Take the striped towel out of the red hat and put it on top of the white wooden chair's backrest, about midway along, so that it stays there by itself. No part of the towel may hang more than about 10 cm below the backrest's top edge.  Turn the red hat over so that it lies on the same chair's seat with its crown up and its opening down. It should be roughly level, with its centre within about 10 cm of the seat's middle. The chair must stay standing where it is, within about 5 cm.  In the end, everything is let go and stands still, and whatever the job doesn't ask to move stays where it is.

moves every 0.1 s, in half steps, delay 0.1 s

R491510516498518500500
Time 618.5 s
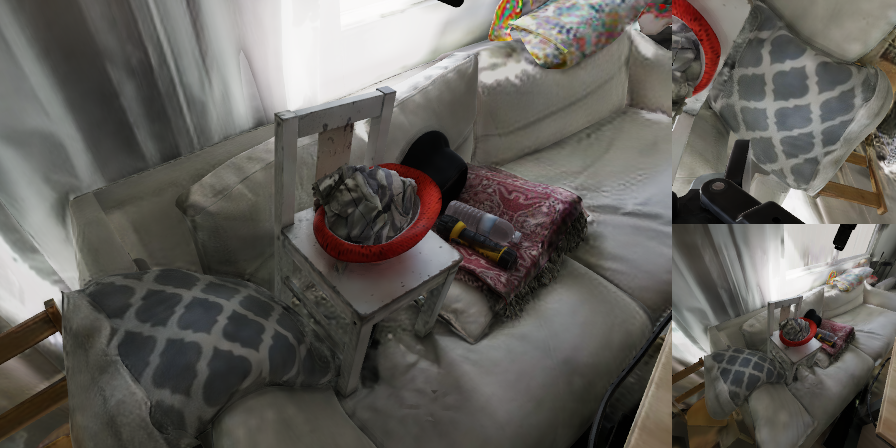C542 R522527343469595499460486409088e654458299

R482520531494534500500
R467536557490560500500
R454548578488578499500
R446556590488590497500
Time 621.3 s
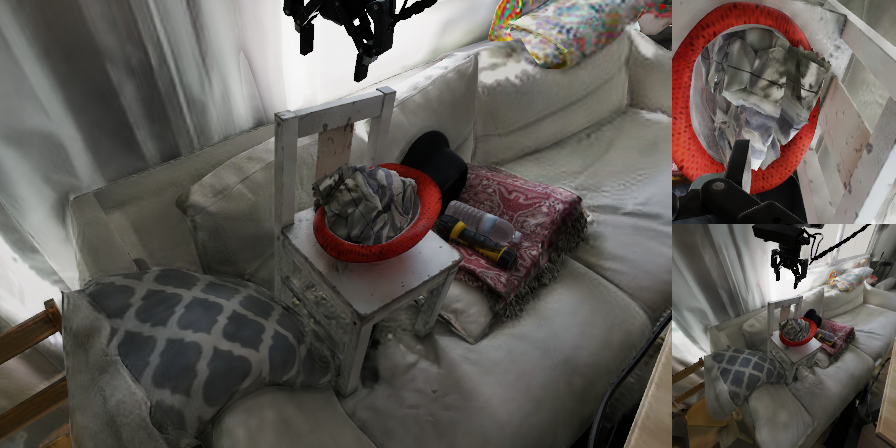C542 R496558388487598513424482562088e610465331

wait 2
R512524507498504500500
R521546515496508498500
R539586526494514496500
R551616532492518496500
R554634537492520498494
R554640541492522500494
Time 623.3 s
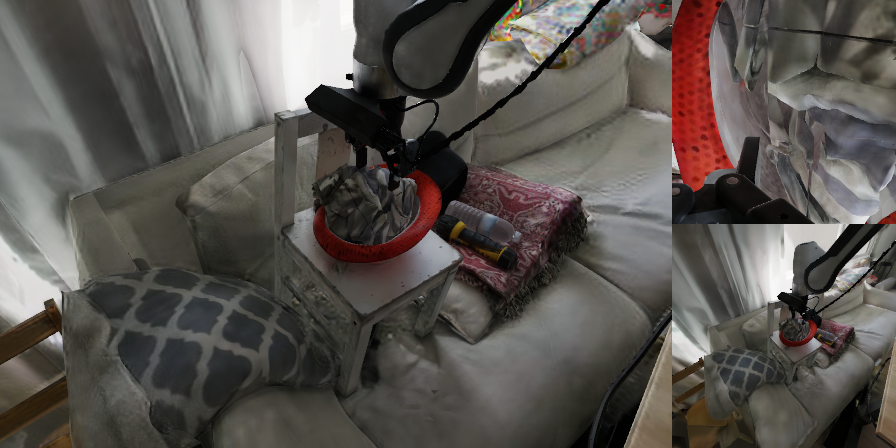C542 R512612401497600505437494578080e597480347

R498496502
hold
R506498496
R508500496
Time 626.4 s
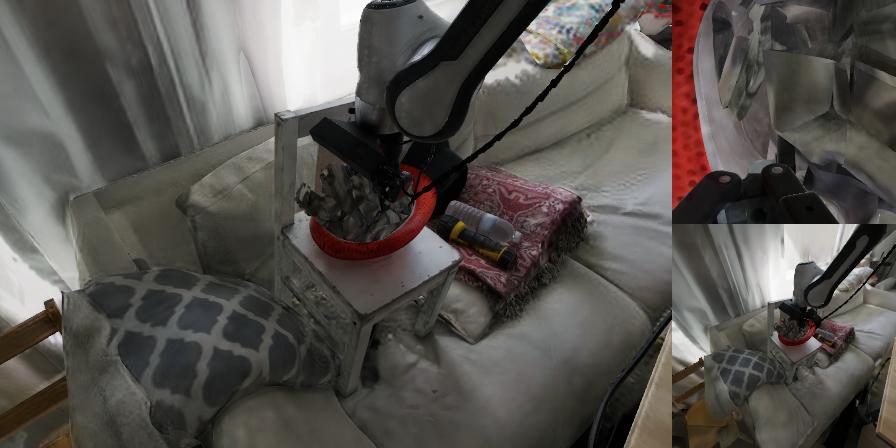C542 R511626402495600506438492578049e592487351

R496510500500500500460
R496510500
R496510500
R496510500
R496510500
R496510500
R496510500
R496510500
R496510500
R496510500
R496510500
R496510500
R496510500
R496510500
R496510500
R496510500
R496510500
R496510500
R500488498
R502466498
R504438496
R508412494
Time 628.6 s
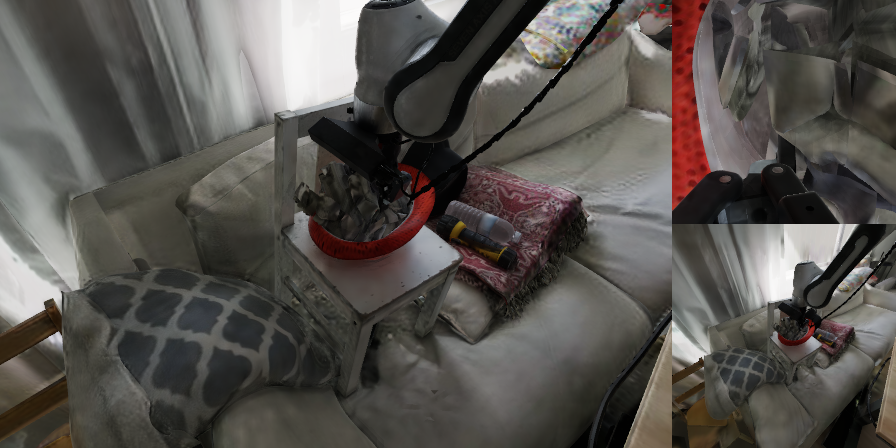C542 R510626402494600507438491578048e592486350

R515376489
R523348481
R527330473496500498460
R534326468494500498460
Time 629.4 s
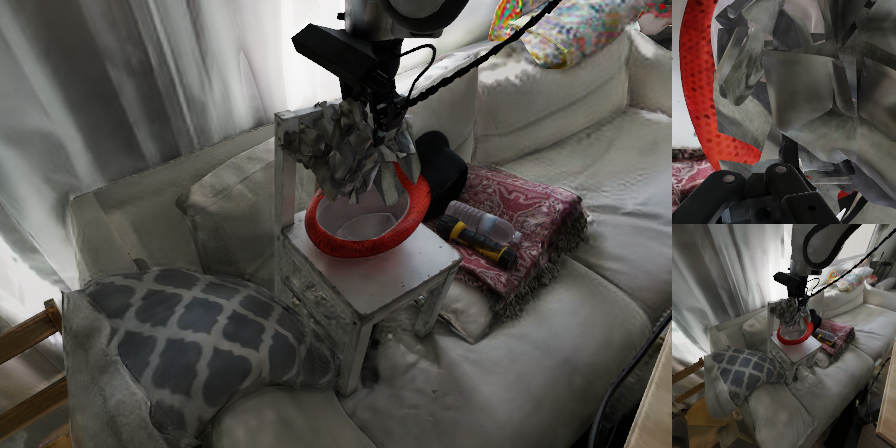C542 R509589403494600508440490579046e603472340

R540330464484496503490
R533330470484496503490
R516344501482496505490
R499360528482496505490
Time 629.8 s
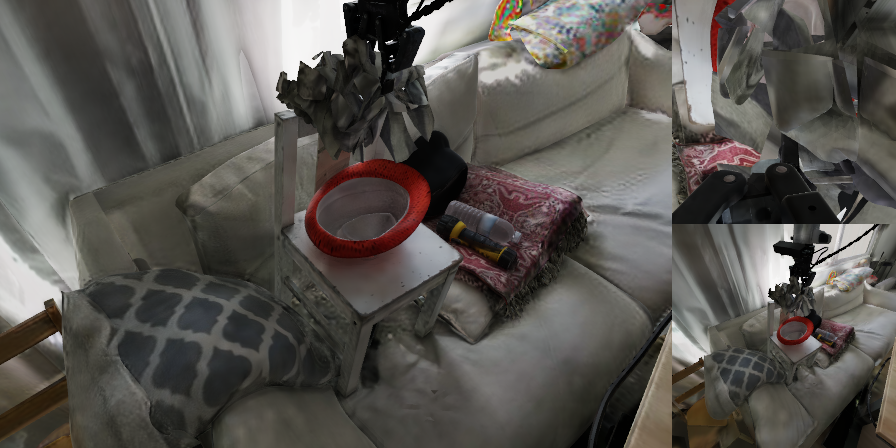C542 R512563401493600504442493581046e611466334

R479404563482496505490
R462442590482494505490
R447480608480494505490
R436502615480494505490
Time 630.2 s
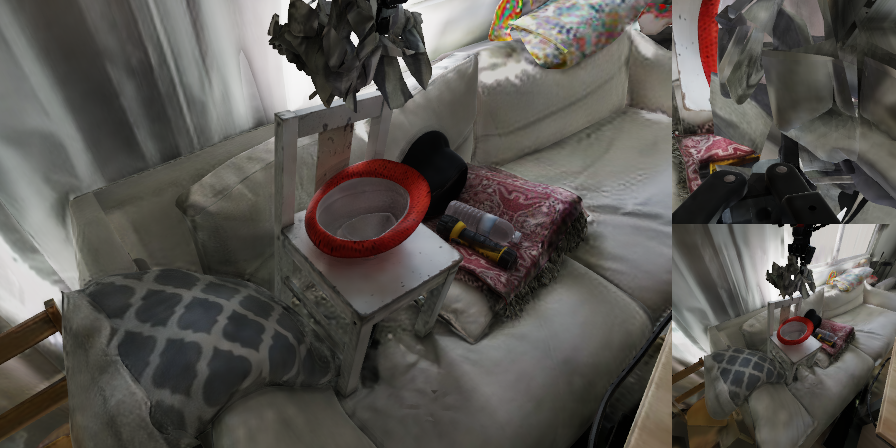C542 R509550414492600501443495582046e608470339

R433520611482494505490
R431526603482494505490
R447528566484492507490
R462526532488492507490
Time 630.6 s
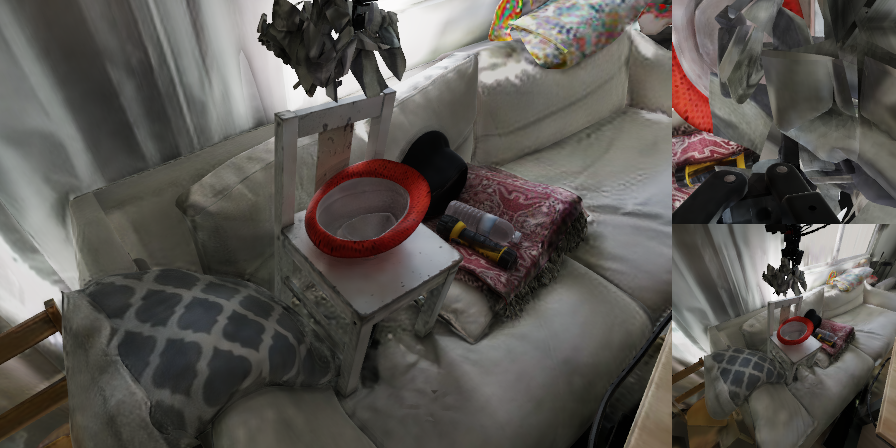C542 R501557430492600497444498583045e598482351

R480510507490492508490
R490488492490492506490
R495474488492490506490
R499470484492490506490
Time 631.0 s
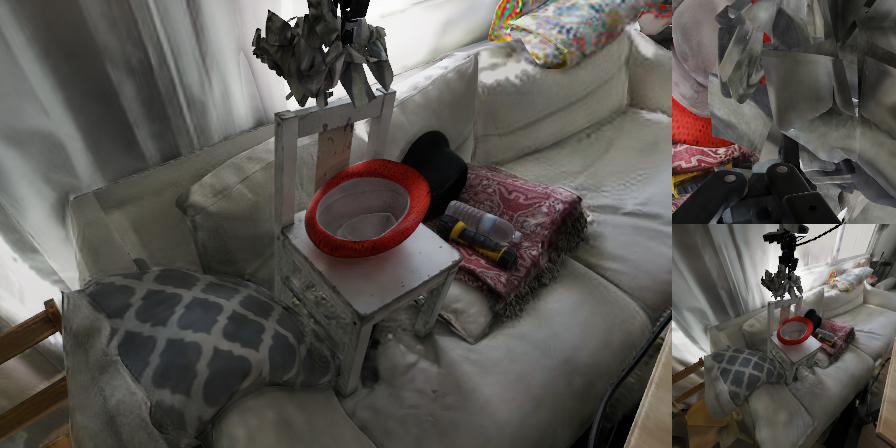C542 R498561433492600496444499583045e594489356

R501472482490492506490
R501476482490492506490
R503480486492494506490
R506486492494496504490
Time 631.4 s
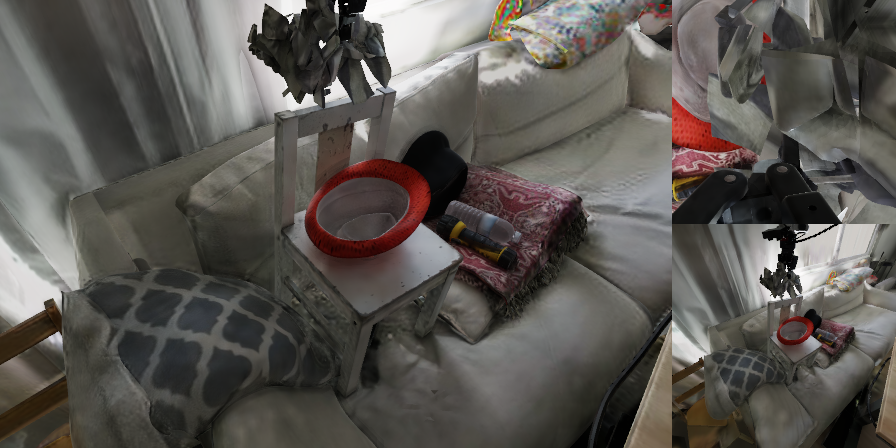C542 R497559431490599493442500581045e594489356

R508492496
R506496496
R504496496
R502498494
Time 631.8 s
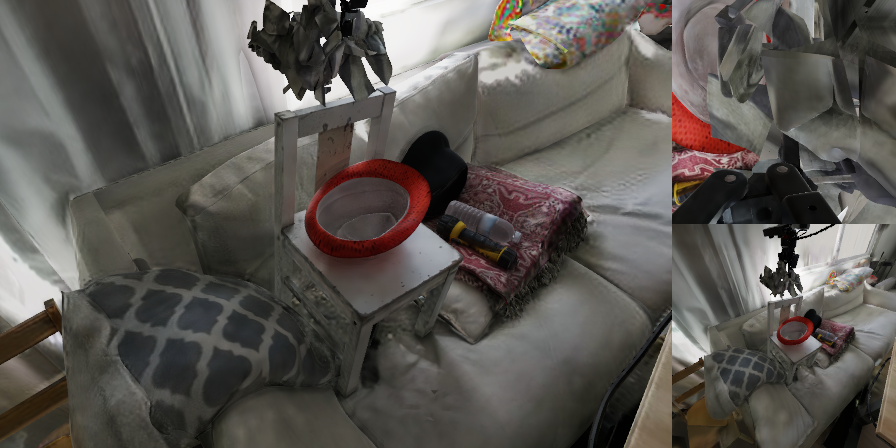C542 R498558432489599491441501581045e594489356

R502498494
R502500496
R504500498
R504502498
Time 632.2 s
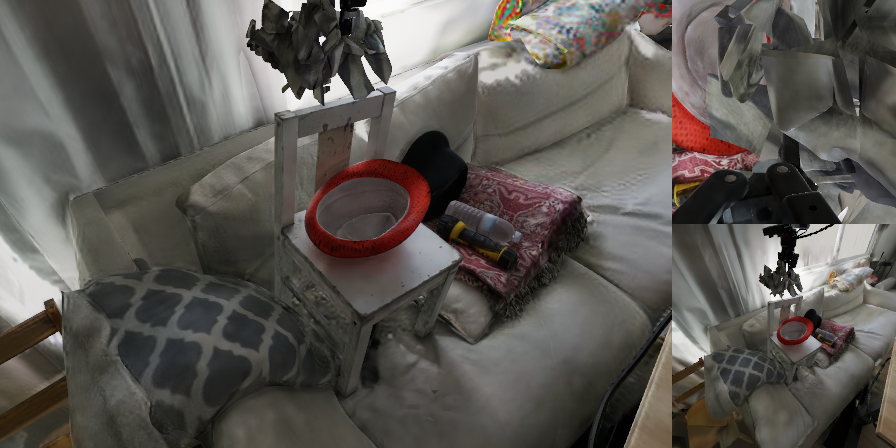C542 R498558431489599491441501581045e595489356

R504502498
R502502498
hold
hold
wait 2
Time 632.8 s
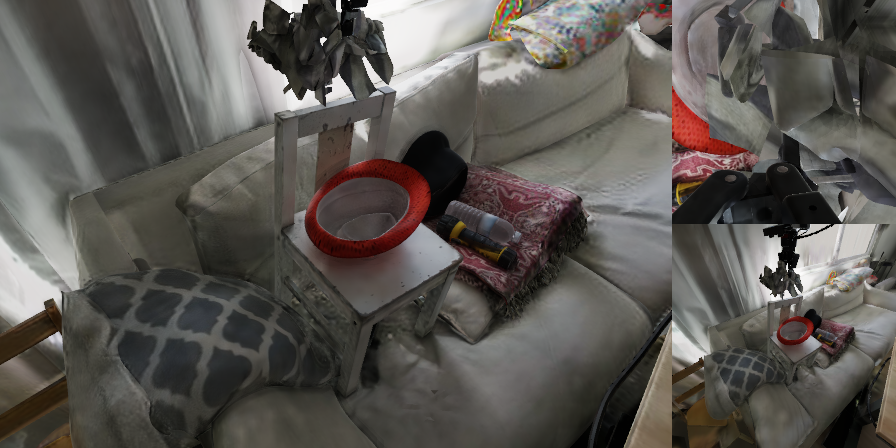C542 R499558431490599491441501581045e595489356

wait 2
R498514500
R496528500
R494542500
R488552501
R486558501
R484560501
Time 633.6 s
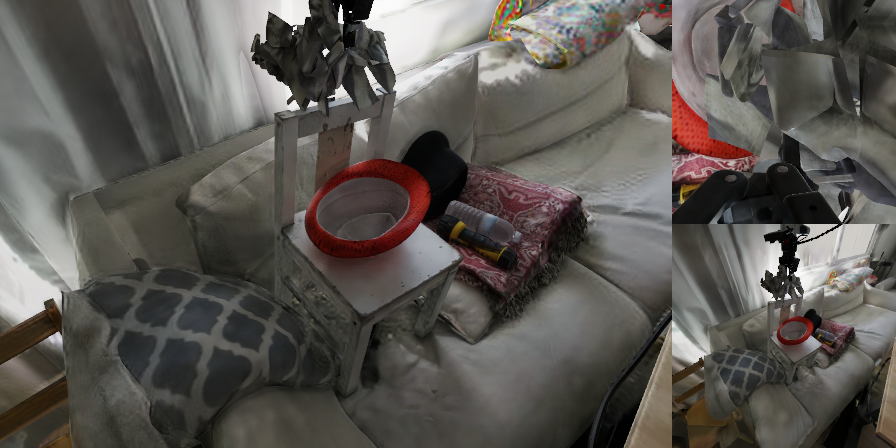C542 R499564430491599490441503581045e595489356

R482562501
R480562503
R478556505
R478550505
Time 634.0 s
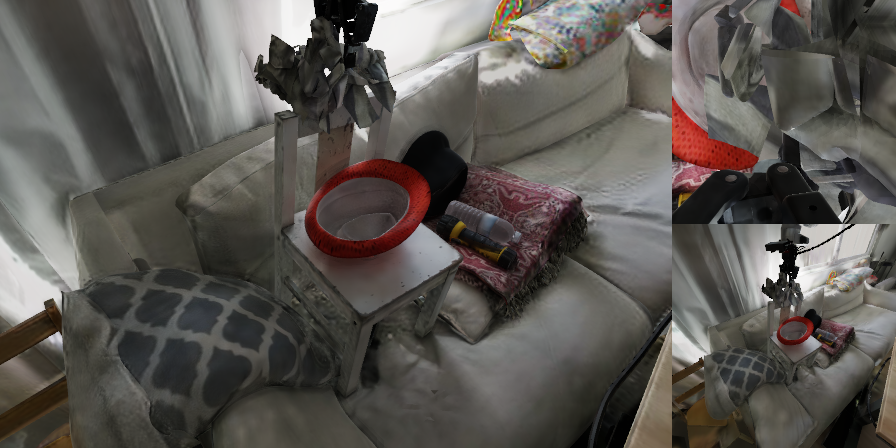C542 R499572429491599490441503581045e595489356

R480536507
R480522507
R482514509
R482512509
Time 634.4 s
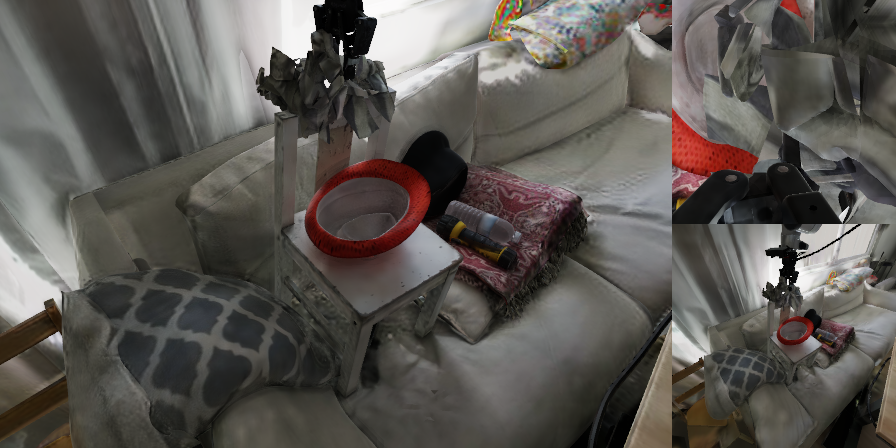C542 R499575428491599490441503581044e594489356

R482512509
R482512509
R484512507
R488512507
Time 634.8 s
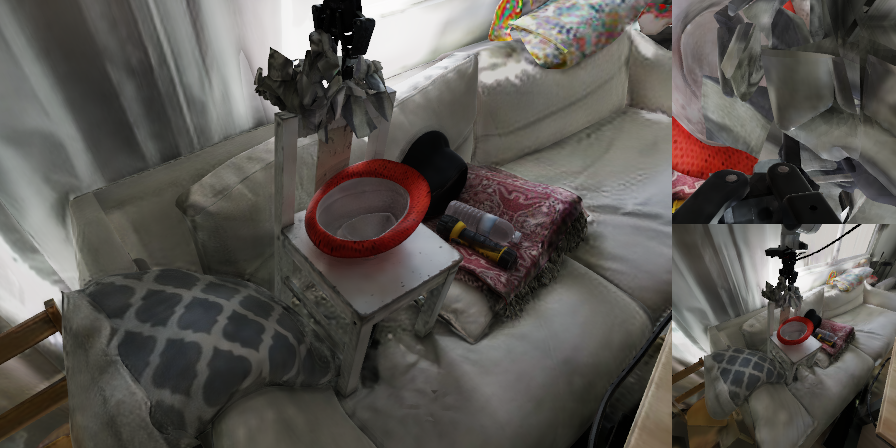C542 R497575428490599490441502581044e594490356

R492512508
R494510508
R494510508
R494508508
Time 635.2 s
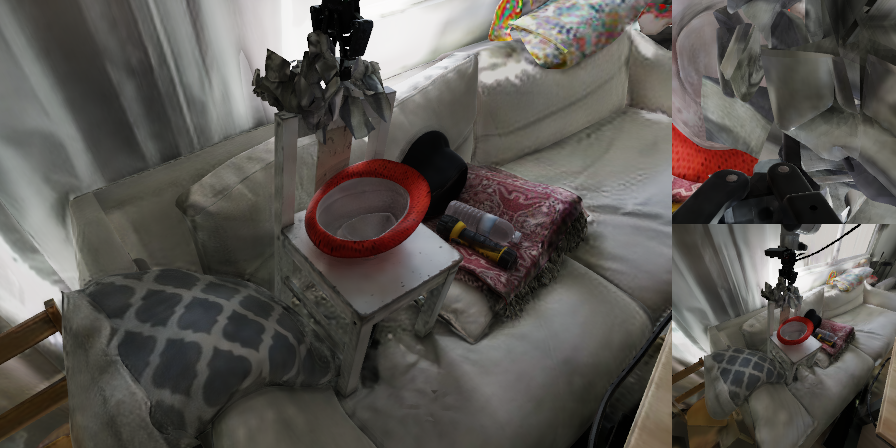C542 R497575429489599491441501581044e594490356

R496508506
R496508506
R496508506
R496508506
R496508506
R496508506
R496508506
R496508506
R496508506
R496508506502500500521
R496508506502500500521
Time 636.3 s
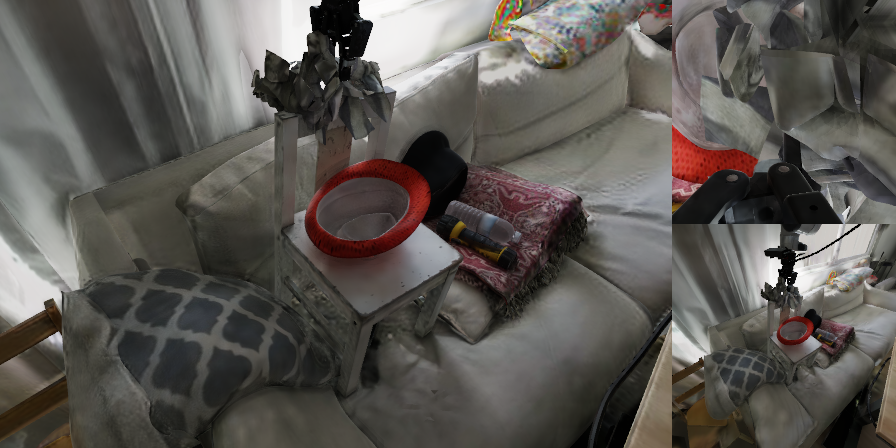C542 R497576429489599491441501581044e593490356

R496508506502500500521
R498506502500498498513
hold
R504486502
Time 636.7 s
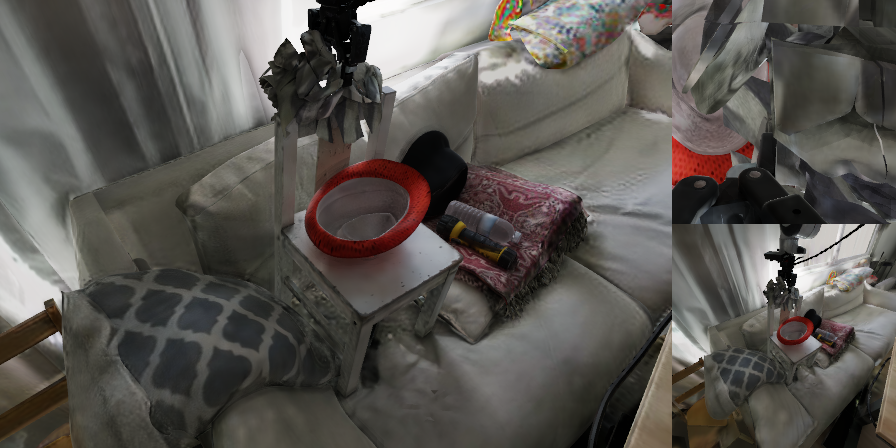C542 R495579429489599491441501581064e592491357

R506482502
R508486498
R510490496
R512494497
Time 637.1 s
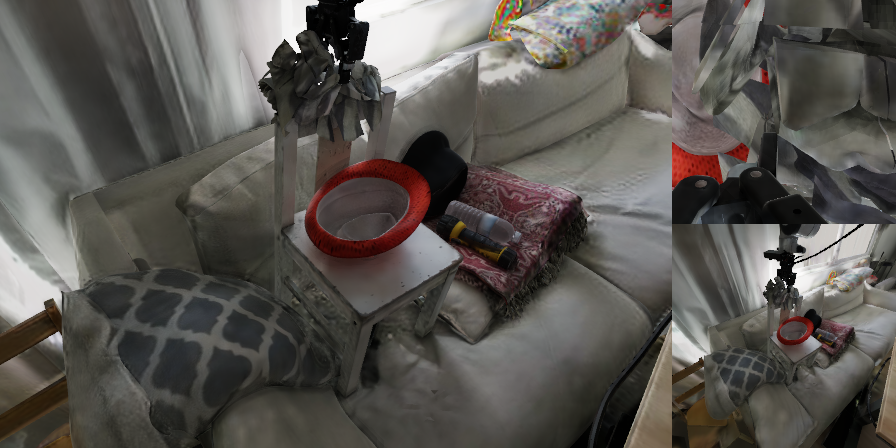C542 R495577430489599492441500581064e592492357

R510496496
R510498496
R508494498500500498516
R508490498500500500516
